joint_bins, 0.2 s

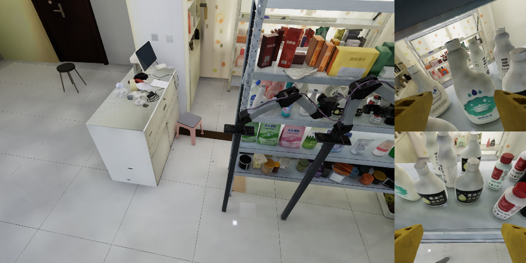R joints -92 81 55 -68 -60 -94, 136 -530 178, 87 0 -50, 0 -100 0, 94. L joints -82 146 108 43 -63 25, 227 -282 178, 94 -33 4, -29 -89 -35, 75. Camera -1119 448 1031, 72 10 -69, 14 -99 0

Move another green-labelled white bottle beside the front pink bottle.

128 128 128 128 128 128 254 134 146 161 109 129 117 203
